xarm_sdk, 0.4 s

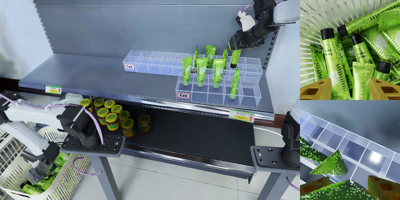R 437 -199 603, 62 32 -71, 39 -92 -8, 38. L 18 665 149, 0 59 -81, 91 -34 -25, 38. Camera -416 1 1016, 75 17 -64, 16 -98 -8
right.set_servo_cartesian([436.9, -198.6, 603.4, -173.9, -44.1, 18.5])
right.set_gripper_position(346)
left.set_servo_cartesian([17.7, 664.9, 149.0, -162.9, -32.0, 60.3])
left.set_gripper_position(349)

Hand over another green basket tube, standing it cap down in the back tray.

right.set_servo_cartesian([446.1, -214.3, 616.5, -178.9, -46.7, 20.8])
right.set_gripper_position(0)
left.set_servo_cartesian([0.4, 668.3, 148.7, -159.0, -34.7, 62.7])
left.set_gripper_position(346)
